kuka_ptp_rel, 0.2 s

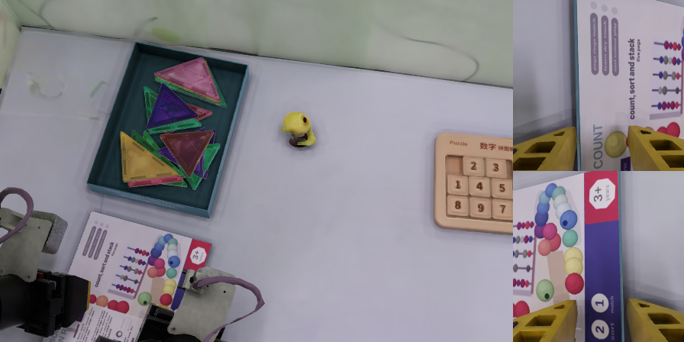R joints 78 103 52 -18 29 86, 153 104 19, 55 20 -81, -14 -94 -33, 33. L joints 34 66 23 -41 31 36, 176 246 23, 37 -38 -85, -14 -93 35, 34. Camera 56 -2 817, 35 4 -94, 11 -99 0

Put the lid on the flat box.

R: PTP_REL {A1 -0.04, A2 0.06, A3 0.09, A4 0.00, A5 -0.02, A6 -0.04}
R: GRIP(33.9)
L: PTP_REL {A1 0.00, A2 -0.48, A3 -0.20, A4 0.00, A5 0.36, A6 -0.17}
L: GRIP(33.8)
